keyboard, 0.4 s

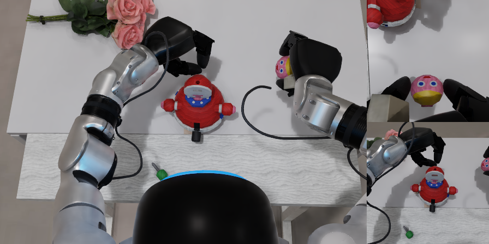R 148 718 378, -34 88 33, 7 -33 94, 43, tips -11 51 128, -16 102 125, -48 36 55. L -12 712 381, 53 83 -19, 71 -30 64, 0, tips 14 82 119, 14 87 124, 51 47 52. Camera 845, -6 93 35, 100 6 0

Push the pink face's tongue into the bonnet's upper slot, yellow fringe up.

R> x43
